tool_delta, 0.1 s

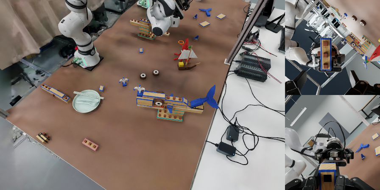R 243 587 1201, 45 2 90, 63 70 -33, 32. L 287 606 1287, -48 0 -88, 62 71 -34, 86. Camera 901, -1 82 57, 100 1 0

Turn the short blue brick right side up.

R510509506499505500468 L500500500500500500501
